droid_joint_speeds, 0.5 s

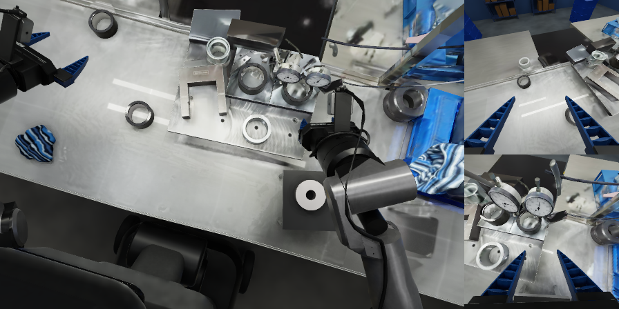R joints -16 -58 11 -116 132 -66 106, 448 -272 173, 57 19 -80, 32 -95 1, 64. L joints -6 18 29 -126 -134 -81 -67, 433 325 230, 78 -20 -59, -26 -96 -3, 101. Camera 225 -126 881, 13 4 -99, 28 -96 0

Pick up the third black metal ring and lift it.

[0.60, -0.44, -0.58, 0.30, -0.89, 0.01, -1.03, 0.62, 0.00, 0.00, 0.00, 0.00, 0.00, 0.00, 0.00, 0.00]
